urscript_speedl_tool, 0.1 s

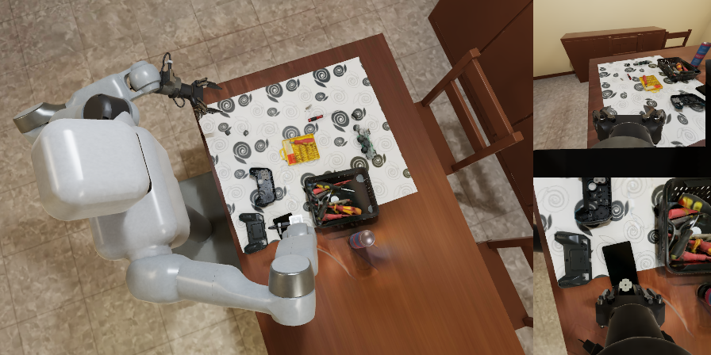R 103 1428 71, 0 100 0, 98 0 17, 38. L -163 1290 577, 80 60 3, 5 -2 -100, 89. Camera 1454, 0 98 22, 100 0 0

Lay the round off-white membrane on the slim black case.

speedl(in_tool([0.005, 0.022, -0.002, -0.04, -0.01, 0.02]), a=5) # right
rq_move(125) # right
speedl(in_tool([0.000, 0.000, 0.000, 0.00, 0.00, 0.00]), a=5) # left
rq_move(0) # left
